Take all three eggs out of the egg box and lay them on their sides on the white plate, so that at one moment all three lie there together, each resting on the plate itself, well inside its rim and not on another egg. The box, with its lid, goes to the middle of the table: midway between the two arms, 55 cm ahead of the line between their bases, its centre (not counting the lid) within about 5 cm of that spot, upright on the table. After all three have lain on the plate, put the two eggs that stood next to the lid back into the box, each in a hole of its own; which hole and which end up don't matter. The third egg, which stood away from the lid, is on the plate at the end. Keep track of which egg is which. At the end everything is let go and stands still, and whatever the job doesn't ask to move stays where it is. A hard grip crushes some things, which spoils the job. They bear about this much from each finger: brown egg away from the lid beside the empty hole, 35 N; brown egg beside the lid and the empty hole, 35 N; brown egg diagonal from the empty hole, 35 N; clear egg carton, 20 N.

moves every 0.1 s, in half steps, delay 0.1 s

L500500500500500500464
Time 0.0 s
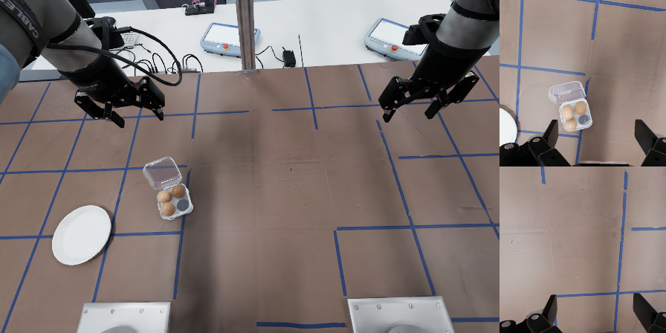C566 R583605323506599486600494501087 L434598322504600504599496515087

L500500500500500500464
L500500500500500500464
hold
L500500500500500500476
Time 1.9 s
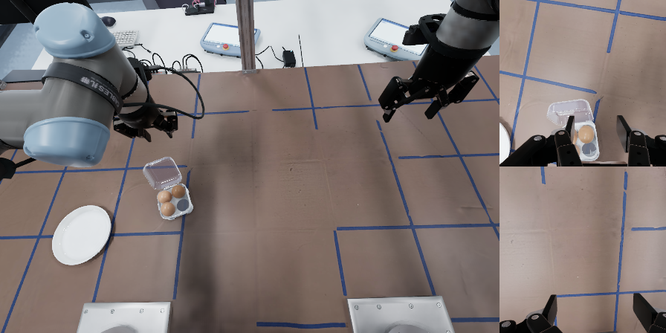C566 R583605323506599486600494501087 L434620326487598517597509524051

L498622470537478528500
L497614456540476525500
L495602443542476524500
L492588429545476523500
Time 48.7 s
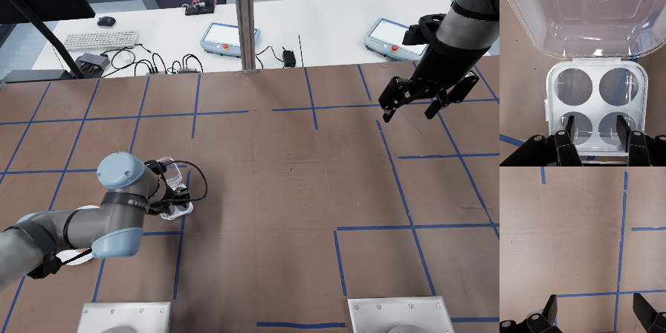C566 R583605323506599486600494501087 L431671289499600500593500537051

L508496513500506500500
L533492544500522500500
L574488590500546500500
L628484635500570500500
L686486667500594500500
L661490637500578500500
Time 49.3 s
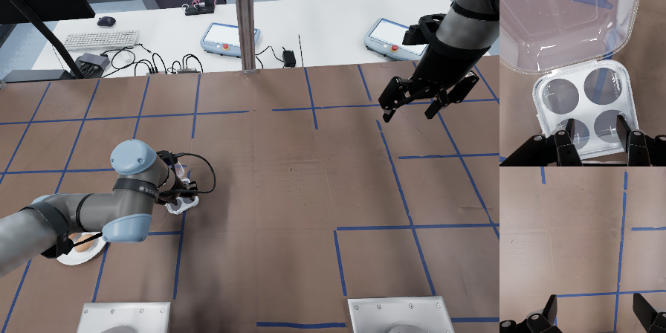C566 R583605323506599486600494501087 L439670298500600500598500522051

L701496638500588500500
L730502628500592500500
L690502598500574500500
L707508585500576500500
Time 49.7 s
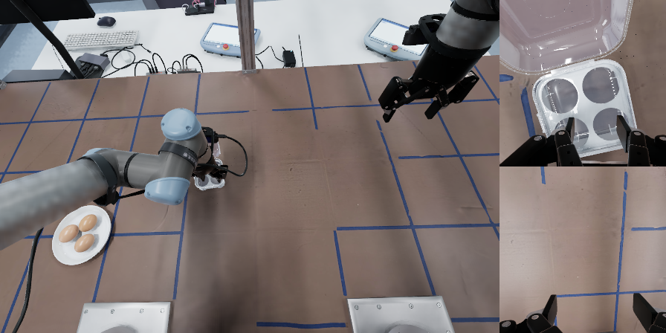C566 R583605323506599486600494501087 L462669316500600500599500485051

L700510565500570500500
L672510549500558500500
L625508532500542500500
L579506518500526500500
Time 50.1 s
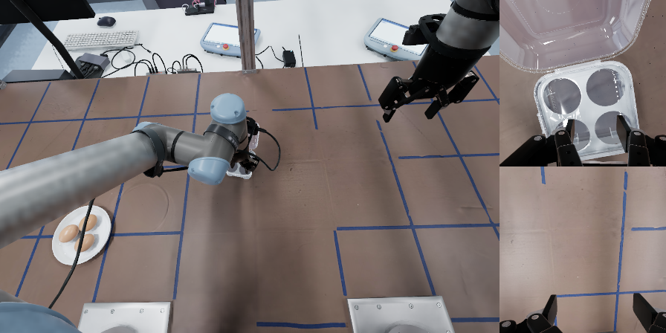C566 R583605323506599486600494501087 L485670324500600500590500457051

L542502509500514500500
L519500505500508500500
L509500503
L503498503
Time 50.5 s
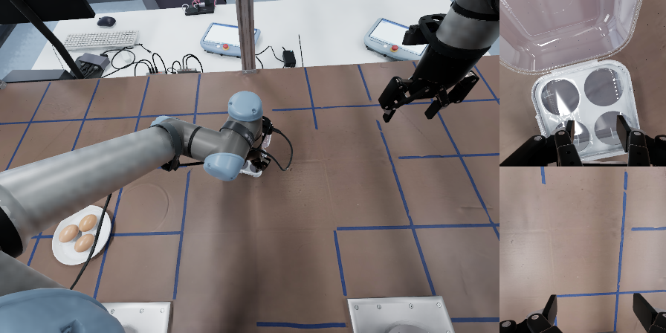C566 R583605323506599486600494501087 L493671326500600500586500450051

hold
hold
hold
hold
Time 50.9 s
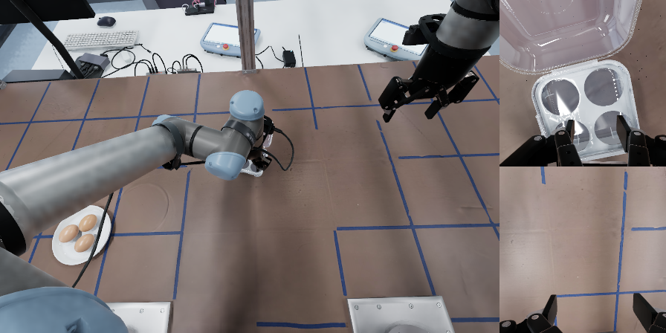C566 R583605323506599486600494501087 L493671326500600500586500449051

hold
hold
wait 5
L496470499
L485412495
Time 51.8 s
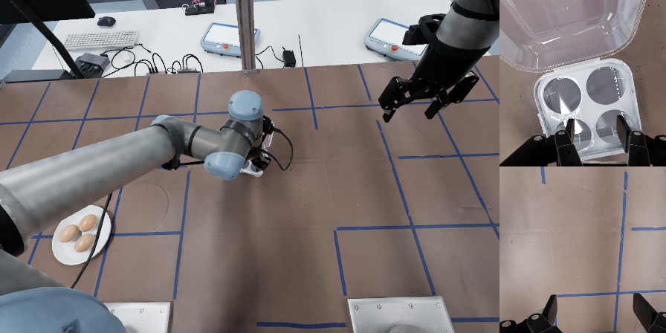C566 R583605323506599486600494501087 L493670326500600500586500449051

L477384492
L481396493
L487424495
L492456497
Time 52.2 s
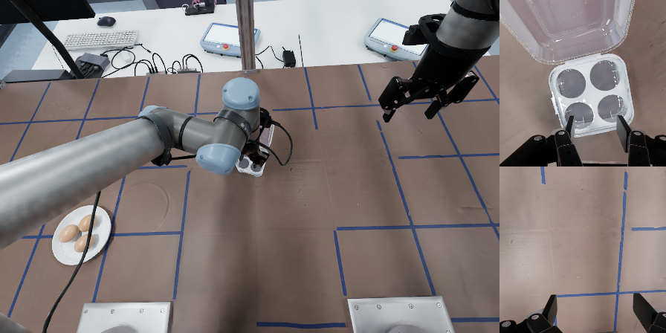C566 R583605323506599486600494501087 L491660325500600500586500449051

L496478499
L498488499
L499494502
hold
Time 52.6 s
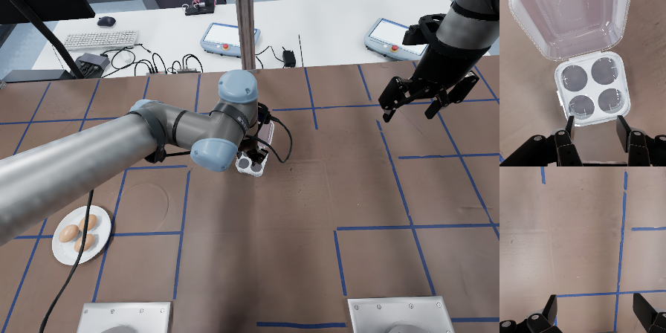C566 R583605323506599486600494501087 L490656325500600500586500449051

hold
L500504500
L500504500
L500506500
L500506500
L501506498
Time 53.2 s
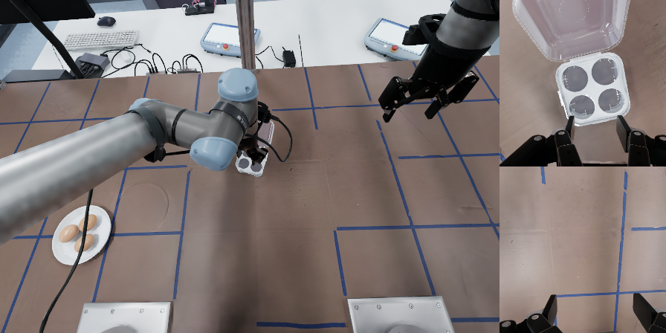C566 R583605323506599486600494501087 L490655325500600500586500449051

L501504498
hold
hold
hold
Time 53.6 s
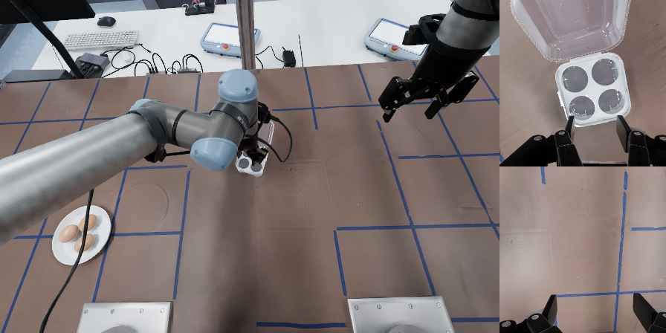C566 R583605323506599486600494501087 L490656325500600500586500449051

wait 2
L478502503499498502500
L418508511495496509500
L327514519489492517500
L223520515482488527500
L256514512485490524500
L188516488477488530500
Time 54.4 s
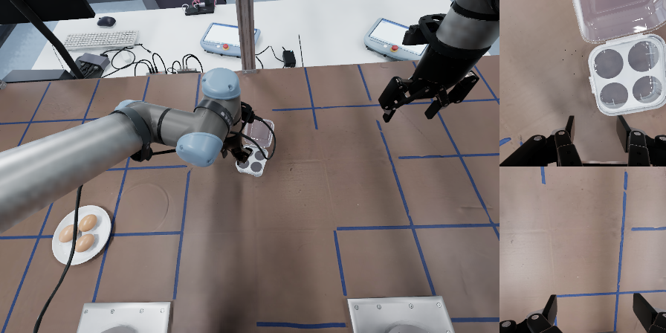C566 R583605323506599486600494501087 L473658327494600496587504452051

L262510482481492523500
L196510452472490526500
L267506457476492519500
L203504416465490521500
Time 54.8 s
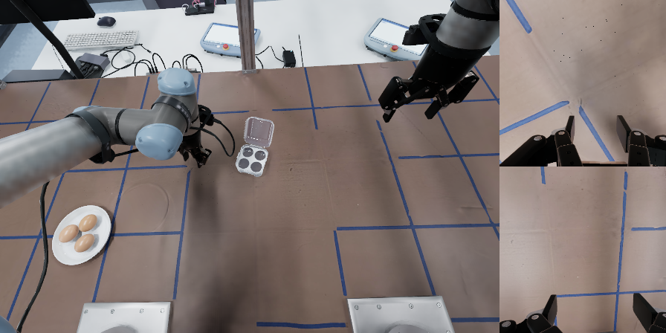C566 R583605323506599486600494501087 L439660325483598486589509455051

L273500429473492516500
L221498385462490518500
L288496405470492513500
L254492363460492511500
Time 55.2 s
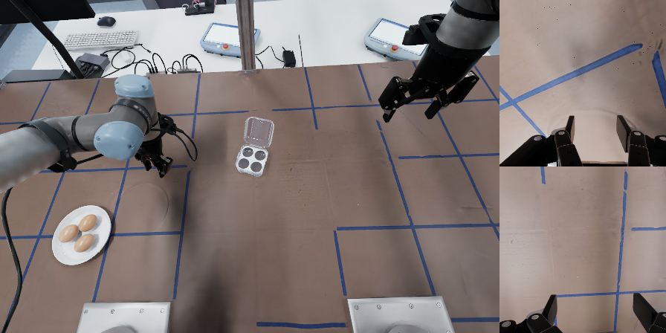C566 R583605323506599486600494501087 L408660316476593473590510457051

L317492389469494508500
L295486356462492505500
L300482336459492502500
L342484365468494501500
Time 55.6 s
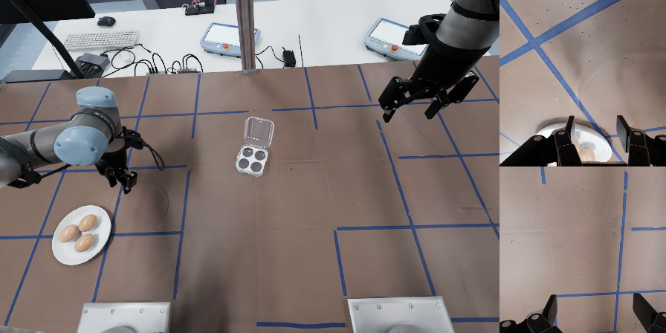C566 R583605323506599486600494501087 L383660301474587459591508458051

L361484367468494499500
L397486395475494498500
L429490426484496498500
L457492453490498498500
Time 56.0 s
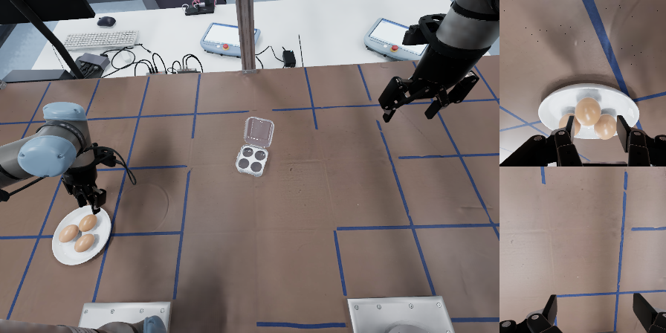C566 R583605323506599486600494501087 L365658285475581446592502460051

L477494475
L488496487
L493496495
L496496499
